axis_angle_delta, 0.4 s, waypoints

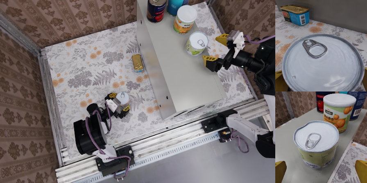R 292 -218 398, 77 53 -35, 56 -83 -1, 92. L 283 177 28, 43 -86 -29, -89 -46 6, 92. Camera 76 153 1006, 23 -8 -97, -31 -95 0

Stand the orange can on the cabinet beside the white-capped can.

right position: 0.0 0.0 0.0; rotation: 0.54 -0.38 0.75 0.2; gripper: 9.3
left position: 1.8 -0.4 0.6; rotation: 0.14 -0.98 0.15 5.3; gripper: 8.1
